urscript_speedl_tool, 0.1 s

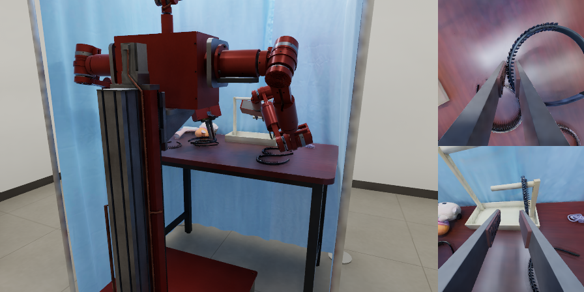R 216 226 1488, 21 45 87, 94 16 -31, 29. L -35 315 1452, 25 95 -21, -74 4 -67, 11. Camera 387, 0 25 97, 100 0 0

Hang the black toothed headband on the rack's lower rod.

speedl(in_tool([-0.024, -0.155, -0.169, 0.82, -0.22, 0.67]), a=5) # right
rq_move(175) # right
speedl(in_tool([0.131, -0.204, -0.129, 0.43, 0.22, 0.48]), a=5) # left
rq_move(255) # left
